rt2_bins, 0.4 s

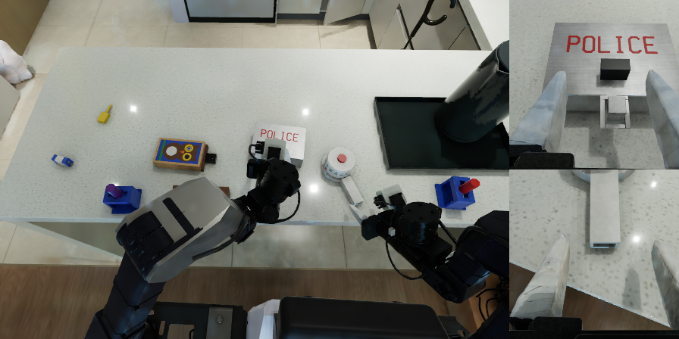R 303 -182 37, 74 32 -59, 39 -92 0, 58. L 405 44 89, 92 -10 -38, -11 -99 0, 53. Camera 72 74 691, 43 2 -90, 4 -100 0

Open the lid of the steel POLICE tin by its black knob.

0 128 128 128 128 128 128 106 128 123 122 128 128 128 120
